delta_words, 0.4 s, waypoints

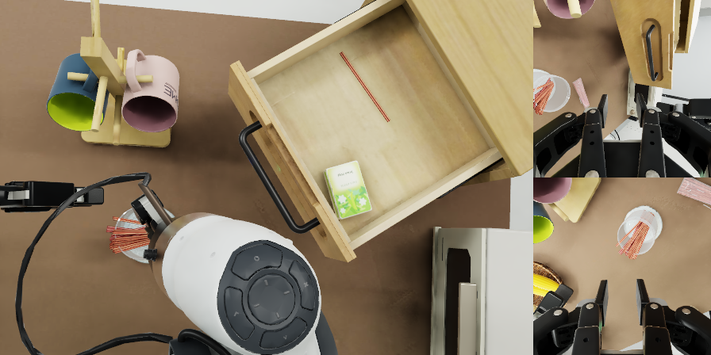R -70 672 -9, -30 95 12, 54 27 -80, 29. L -165 697 40, 85 53 3, 53 -85 0, 38. Camera 1010, 9 99 10, 100 -9 0

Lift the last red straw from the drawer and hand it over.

R right 81 up 39 away 54 tipaway 6 ccw 16 tipright 6 open 1 L right 8 up 51 away 10 tipnear 1 cw 1 tipright 7 open 7
